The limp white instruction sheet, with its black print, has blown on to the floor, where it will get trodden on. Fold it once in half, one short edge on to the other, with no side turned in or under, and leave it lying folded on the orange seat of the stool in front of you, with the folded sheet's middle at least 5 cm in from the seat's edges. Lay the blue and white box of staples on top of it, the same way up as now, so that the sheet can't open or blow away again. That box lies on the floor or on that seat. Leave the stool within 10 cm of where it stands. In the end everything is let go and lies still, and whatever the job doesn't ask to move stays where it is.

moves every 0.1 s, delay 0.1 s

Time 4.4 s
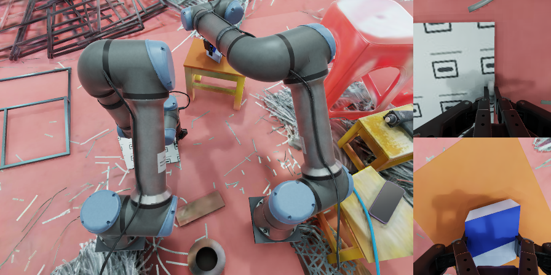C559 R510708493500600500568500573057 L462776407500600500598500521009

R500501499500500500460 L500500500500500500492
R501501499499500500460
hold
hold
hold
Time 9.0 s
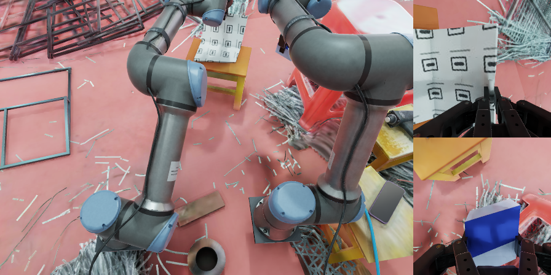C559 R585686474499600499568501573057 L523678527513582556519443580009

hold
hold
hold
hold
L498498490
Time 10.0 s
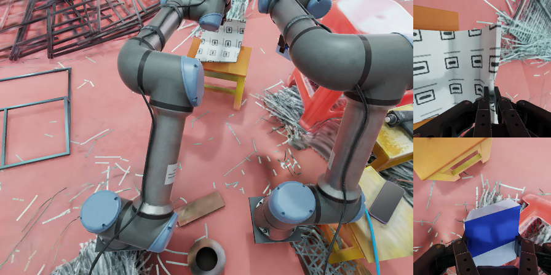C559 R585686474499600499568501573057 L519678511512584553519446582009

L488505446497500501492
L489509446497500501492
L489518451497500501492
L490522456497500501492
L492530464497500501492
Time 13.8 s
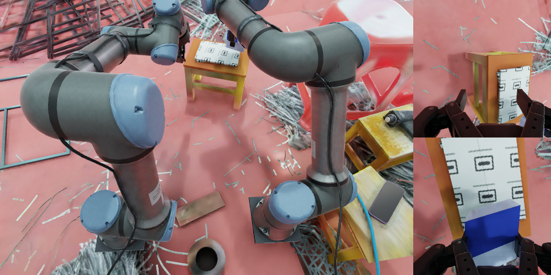C559 R525690489500600500535500594057 L473673454510590542521457588075

R461519509 L463478482500500500512
R473515506 L472483486
R489509502 L487491493
R495506501 L495495497
R500503500
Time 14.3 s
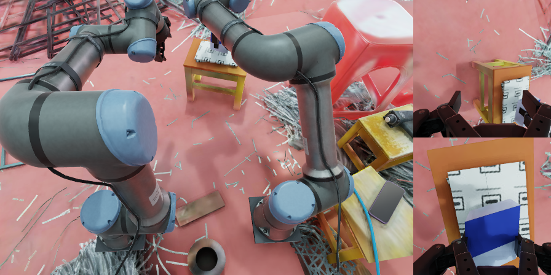C559 R513695492499600500534500594057 L462666449509590542521457588088

R501503500
R501503500
R500502500
hold
hold
hold
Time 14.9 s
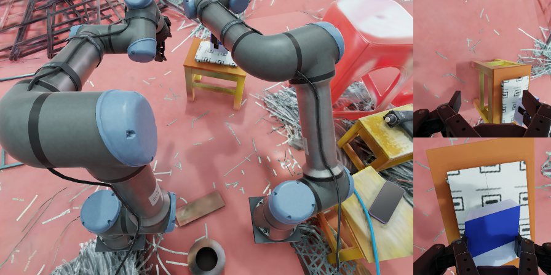C559 R513696492500600500534501594057 L462666449510590542521457588088

hold
R498507498
R497515496
R496518495
R497515496
R498511498
R499511499
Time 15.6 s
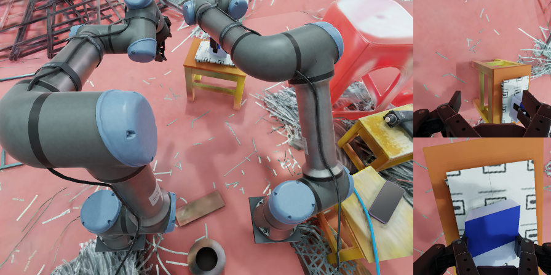C559 R512701491500600500534500594057 L462666449510590542521457588088

R500507499
R500504499
hold
hold
hold
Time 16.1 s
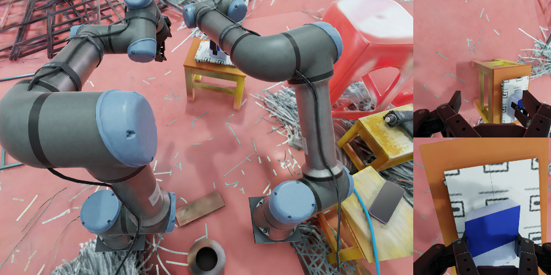C559 R512703491500600499534501594057 L462666449510590542521457588088

R500500500500500500531
R499500500500500500531
R500500500500500500531
R500500500500500500524
R500489500500500500511
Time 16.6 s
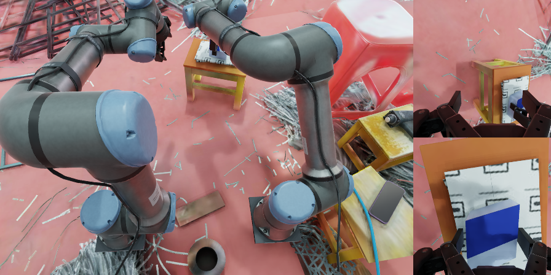C559 R512703491500600500534501594088 L462666449510590542521457588088

R500477500
R502457494
R503445488
R507443475
R509448466
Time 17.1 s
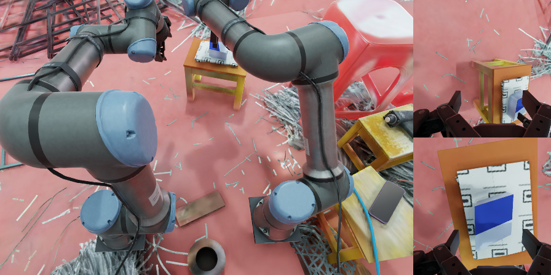C559 R513686487500600499534501594088 L462666449510590542521457588088

R509462466
R507471473
R504486486
R502493493
hold
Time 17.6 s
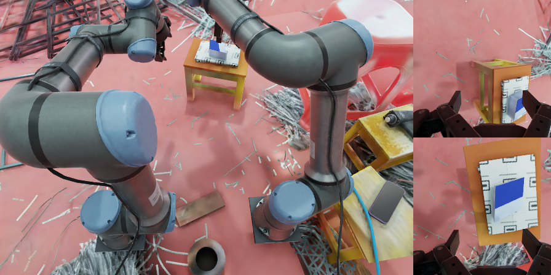C559 R516674476500600500534501594088 L462666449510590542521457588088

hold
hold
hold
hold
hold
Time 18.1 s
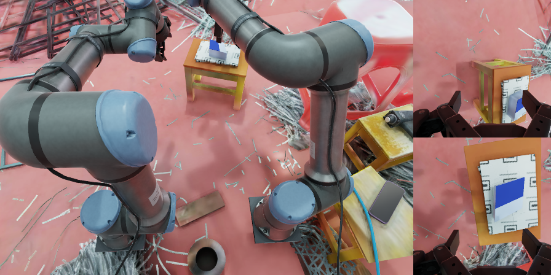C559 R516674476500600500534501594088 L462666449510590542521457588088

hold
hold
hold
hold
hold
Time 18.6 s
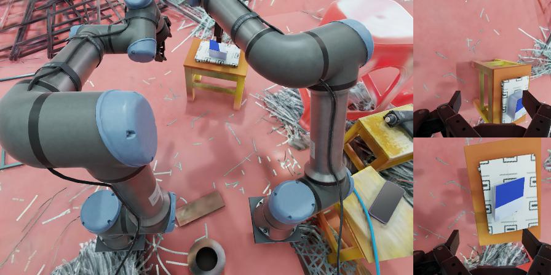C559 R516674476500600500534501594088 L462666449510590542521457588088

hold
hold
hold
hold
hold
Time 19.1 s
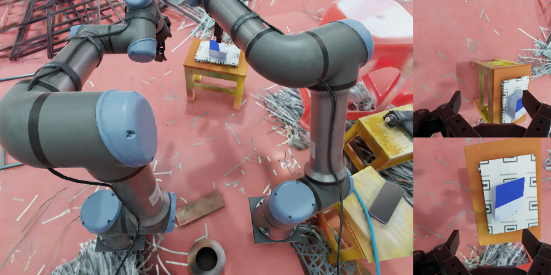C559 R516674476500600500534501594088 L462666449510590542521457588088

done
